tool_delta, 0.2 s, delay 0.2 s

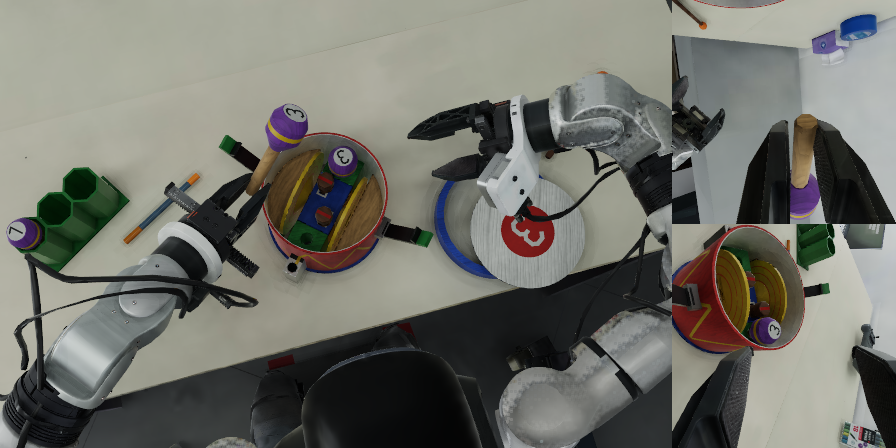R 101 706 236, -85 53 -5, -49 -76 43, 55. L -82 677 191, 52 41 75, -79 -10 60, 12. Camera 932, 0 98 22, 100 0 0

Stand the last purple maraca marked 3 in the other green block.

R500500500500500500501 L522469533496528530488
